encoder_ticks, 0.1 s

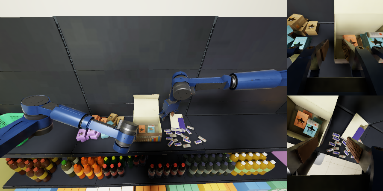R joints 14 56 -97 -90 -78 -123, 493 -161 194, 28 -2 -96, 39 -91 13, 66. L joints 5 80 -95 147 -86 71, 474 79 96, 76 -1 -64, -1 -100 0, 33. Torso joints 328. Base. Camera 14 -2 668, 85 0 -53, 0 -100 0
2211,2688,949,1025,1166,646,66,2104,2964,971,3721,1073,2854,33,328,0,0,2048

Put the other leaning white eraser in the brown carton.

2202,2687,940,1009,1170,646,68,2104,2964,971,3721,1073,2854,32,328,0,0,2048
